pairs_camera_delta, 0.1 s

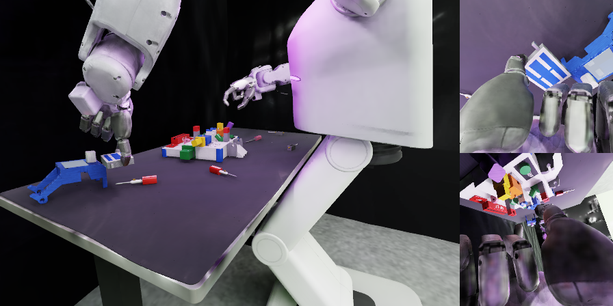R 15 -197 989, -29 92 -26, 96 29 -6, 36, tips -41 -72 200, -37 -115 199, -18 -75 99, 1 -78 90, 19 -87 80. L -264 9 548, -18 98 11, -61 -19 77, 70, tips -53 58 200, -53 141 200, -17 75 101, 3 76 93, 21 82 84. Camera 243, 0 -97 -26

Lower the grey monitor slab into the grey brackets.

R: grip=+2 thumb thumb_x=+0 thumb_y=-1 thumb_z=+0 index index_x=+0 index_y=+0 index_z=+0 | L: position x=+47 y=-67 z=+122 rotation rx=+1.0 ry=+13.5 rz=+3.6 grip=-12 thumb thumb_x=+0 thumb_y=+0 thumb_z=+0 ring ring_x=+0 ring_y=+0 ring_z=+0
